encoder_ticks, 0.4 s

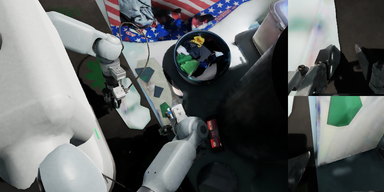R joints -56 64 -6 79 -38 -19 -61, 331 -123 6, 1 28 -96, 100 -1 0, 101. L joints 73 -59 7 -90 20 22 59, 136 49 26, -23 -50 -83, -95 -5 29, 35. Camera 134 -249 1103, 13 26 -96, 90 -44 0
1412,2775,1977,2944,1619,1831,1352,101,2878,1377,2127,1021,2280,2302,2724,35

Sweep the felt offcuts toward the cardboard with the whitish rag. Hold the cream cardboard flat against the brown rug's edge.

1401,2707,2005,3079,1637,1779,1280,101,2875,1422,2105,901,2264,2387,2783,36
